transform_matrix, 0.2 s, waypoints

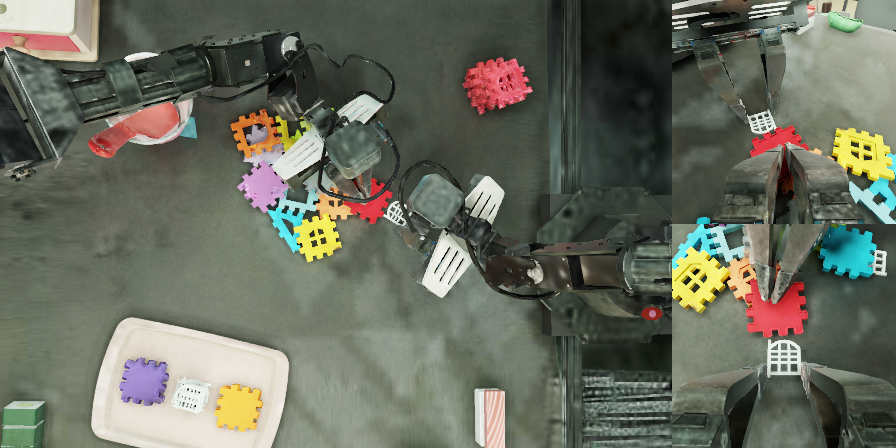R 59 -204 12, 28 47 -84, 85 -53 -1, 27. L 88 -141 21, -66 -52 -53, -61 79 -1, 0. Camera 13 3 840, 4 -13 -99, 0 -99 13
right matrix: 0.445 0.850 0.282 0.059 0.711 -0.527 0.466 -0.204 0.545 -0.008 -0.839 0.012; gripper: 0.027
left matrix: -0.428 -0.612 -0.665 0.088 -0.320 0.790 -0.522 -0.141 0.845 -0.011 -0.534 0.021; gripper: 0.000

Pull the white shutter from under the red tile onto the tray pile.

right matrix: 0.437 0.856 0.276 0.052 0.712 -0.517 0.476 -0.212 0.550 -0.012 -0.835 0.017; gripper: 0.022
left matrix: -0.427 -0.616 -0.662 0.089 -0.332 0.787 -0.519 -0.142 0.841 -0.002 -0.541 0.018
